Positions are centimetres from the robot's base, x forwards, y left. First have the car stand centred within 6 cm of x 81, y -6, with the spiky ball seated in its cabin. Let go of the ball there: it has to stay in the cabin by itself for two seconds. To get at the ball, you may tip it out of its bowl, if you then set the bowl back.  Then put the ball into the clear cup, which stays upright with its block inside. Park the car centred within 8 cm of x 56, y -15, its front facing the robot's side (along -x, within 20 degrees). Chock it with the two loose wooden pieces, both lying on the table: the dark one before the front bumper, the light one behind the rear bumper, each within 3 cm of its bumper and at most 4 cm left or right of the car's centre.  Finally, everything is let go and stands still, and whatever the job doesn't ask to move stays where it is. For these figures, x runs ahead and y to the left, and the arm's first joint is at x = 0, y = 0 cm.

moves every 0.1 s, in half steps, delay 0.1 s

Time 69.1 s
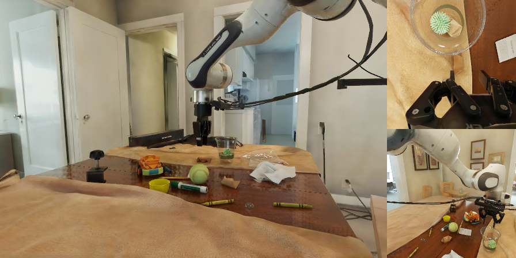C507 R509544475498600498456498410053e577434387

R499504510504496495500
R499500510502496496500
R499498510
R499498510
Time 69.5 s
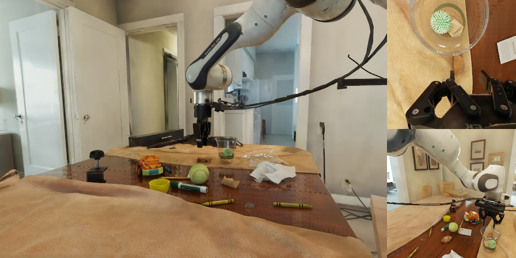C507 R509545475499600498457498410053e577434387

R499498510
R500500507
hold
hold
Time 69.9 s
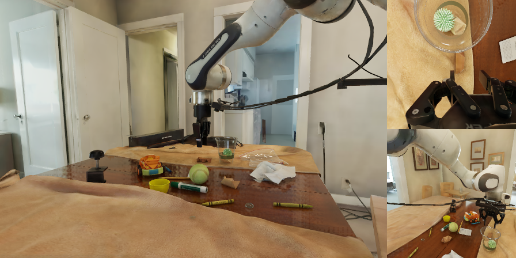C507 R509545476499600500459499409053e577435387

hold
R502498496
R502498496
R502498496
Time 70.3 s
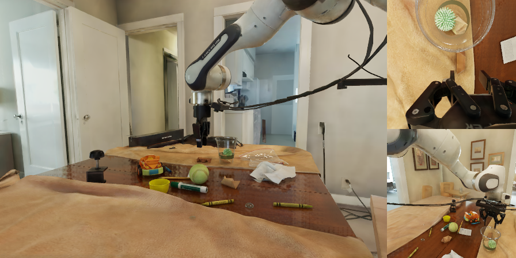C507 R509545477500600500459500409053e576436388

hold
hold
hold
hold
R503516501500502500490
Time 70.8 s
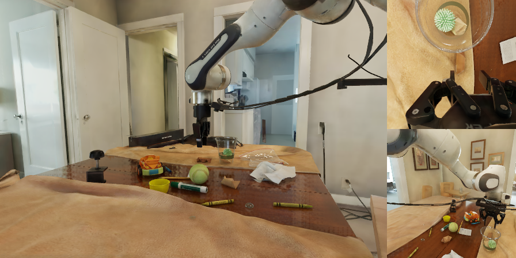C507 R509545476500600499459499409053e576436388

R506534506500500500489
R508550505500500500493
R507558507
R505548511
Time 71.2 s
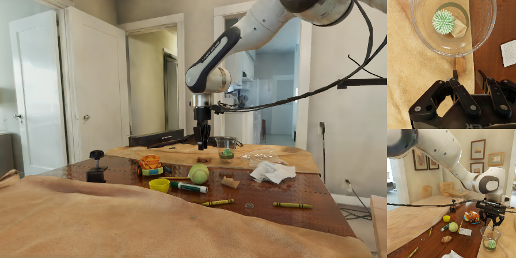C507 R510549475502600498459498409042e576437388

R500542514
R497534514505500504500
R495526515507500503500
R495524515507500503500
